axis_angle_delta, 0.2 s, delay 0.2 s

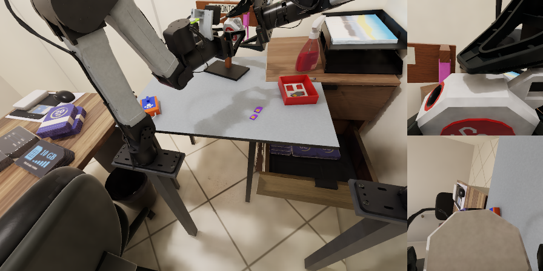R 366 104 234, 16 93 -32, 19 -35 -92, 98. L 361 118 228, 80 -58 13, -59 -80 7, 72. Camera -241 4 438, 62 29 -73, 28 -95 -14

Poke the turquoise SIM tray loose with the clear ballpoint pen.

right position: -0.5 -6.2 3.5; rotation: 0.05 -0.97 0.25 4.6; gripper: 9.8
left gripper: 3.1
